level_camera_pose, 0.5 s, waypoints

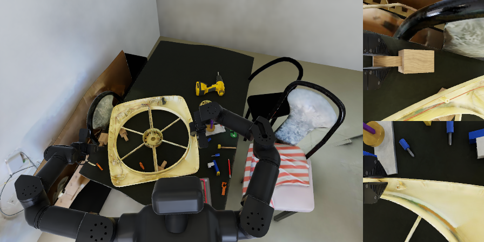R 64 1085 654, -1 96 29, -99 3 -14, 7. L -531 1166 610, 8 87 49, 99 -1 -14, 18. Camera 1185, -1 82 57, 100 2 0
R516771414499596529401503486007 L367792402508587549599499486018

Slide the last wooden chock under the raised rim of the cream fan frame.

R516771413498595530401503486000 L367777402507587549599500486000
